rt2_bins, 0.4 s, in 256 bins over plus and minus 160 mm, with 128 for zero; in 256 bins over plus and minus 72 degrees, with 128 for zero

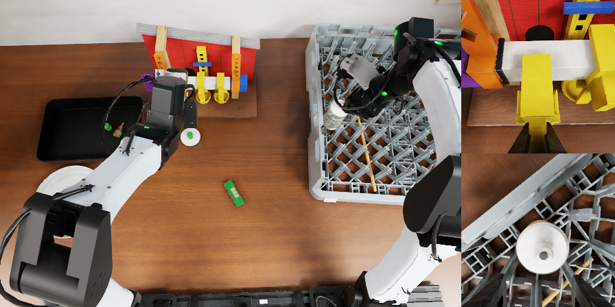R 442 -277 147, 24 24 -94, 72 -70 1, 46. L 473 138 120, 75 -3 -67, -5 -100 0, 10. Camera 70 27 792, 36 -1 -93, -4 -100 0

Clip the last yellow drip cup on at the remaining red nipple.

0 128 128 128 128 128 128 132 132 128 121 127 127 128 255
